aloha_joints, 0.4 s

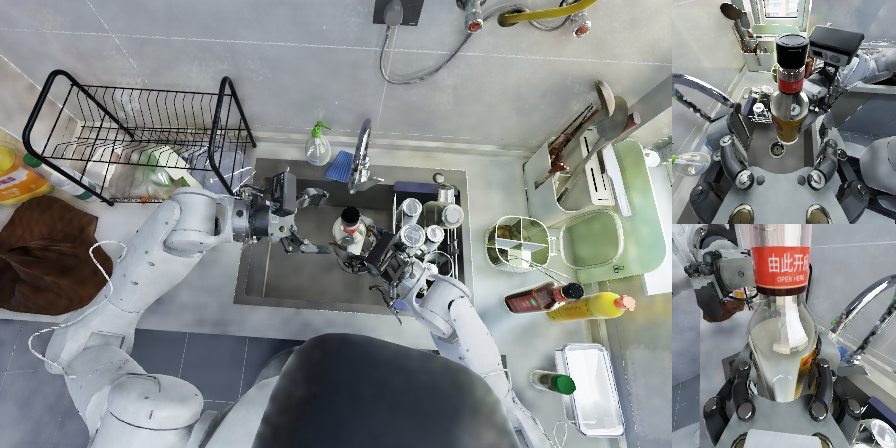R joints -63 -62 51 -116 -48 -20 20, 388 82 263, 35 93 4, 93 -35 0, 69. L joints 73 -38 -86 -122 12 -38 -40, 379 110 315, 32 -92 -21, -95 -32 0, 97. Camera 185 38 931, 31 9 -95, 28 -96 0
[1.282, -0.664, -1.508, -2.132, 0.214, -0.666, -0.696, 0.80, -1.099, -1.077, 0.896, -2.018, -0.829, -0.353, 0.349, 0.57]

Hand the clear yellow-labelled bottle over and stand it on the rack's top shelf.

[1.351, -0.677, -1.537, -2.121, 0.263, -0.713, -0.661, 0.81, -1.089, -1.067, 0.922, -2.051, -0.787, -0.348, 0.377, 0.23]
